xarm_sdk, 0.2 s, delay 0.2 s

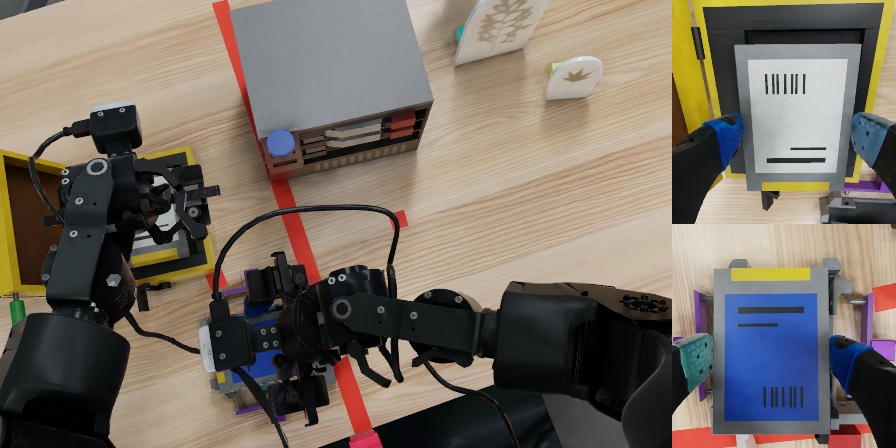R 202 60 40, 5 51 -86, 99 -14 -2, 70. L 379 124 56, 19 4 -98, -14 -99 -7, 70. Camera 137 -2 817, 21 -8 -98, -35 -94 0
right.set_servo_cartesian([202.1, 60.3, 39.7, -178.8, -30.9, 81.6])
right.set_gripper_position(644)
left.set_servo_cartesian([379.3, 124.0, 56.3, -175.9, -10.6, -8.7])
left.set_gripper_position(643)

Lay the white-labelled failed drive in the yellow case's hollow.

right.set_servo_cartesian([204.5, 61.6, 31.1, -174.3, -33.4, 78.7])
right.set_gripper_position(264)
left.set_servo_cartesian([378.7, 122.9, 49.2, -175.8, -10.2, -8.7])
left.set_gripper_position(260)
